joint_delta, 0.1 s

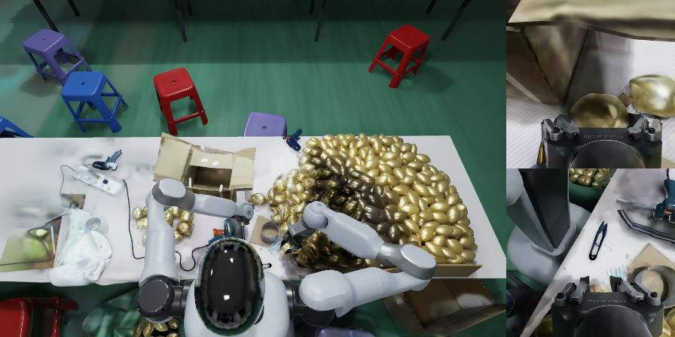R joints -10 20 -51 121 7 -15 -68, 253 -177 134, -19 37 -91, 89 45 0, 31. L joints 165 77 -80 -88 -149 -16 -52, 520 19 17, 49 4 -87, 8 -100 0, 84. Camera -98 -47 1413, 52 0 -85, -1 -100 -1

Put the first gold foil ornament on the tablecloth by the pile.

R500500500500500500500499 L500500500499500499500459
